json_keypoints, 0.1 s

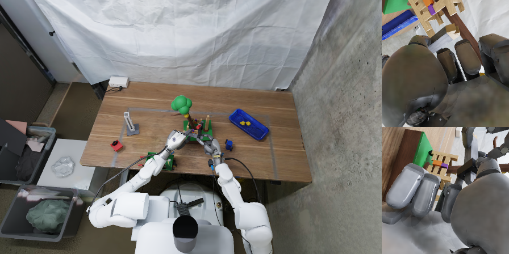R 472 -17 180, 39 92 3, -79 31 53, 32, tips -31 -145 235, -28 -188 236, -7 -141 131, 15 -145 126, 32 -145 125. L 492 39 177, 69 -46 -56, 60 -6 80, 16, tips -45 149 235, -45 172 236, -17 134 146, 1 139 144, 16 149 121. Camera -128 5 1299, 51 3 -86, 8 -100 2
{"right": {"points": [425.7, -127.5, 176.8, 492.5, -25.0, 166.7, 451.3, -8.7, 194.1], "thumb": [-30.8, -145.5, 234.9], "index": [-28.3, -187.6, 236.4], "middle": [-6.9, -141.1, 131.3], "ring": [15.2, -145.0, 126.2], "little": [31.6, -144.5, 124.8]}, "left": {"points": [408.9, 94.4, 243.2, 502.4, 37.7, 190.8, 481.0, 39.9, 162.4], "thumb": [-45.2, 148.8, 234.9], "index": [-45.3, 172.2, 235.6], "middle": [-17.5, 134.4, 145.9], "ring": [1.3, 138.7, 143.6], "little": [16.3, 149.2, 121.1]}}

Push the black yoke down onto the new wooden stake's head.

{"right": {"points": [425.8, -140.5, 178.4, 482.1, -34.1, 175.9, 466.3, -27.4, 186.2], "index": [-28.1, -187.3, 236.4], "middle": [-6.8, -141.0, 131.4], "little": [31.6, -144.5, 124.9]}, "left": {"points": [419.3, 110.9, 238.9, 509.6, 58.8, 178.6, 497.4, 59.8, 162.7], "thumb": [-45.2, 148.7, 235.0]}}
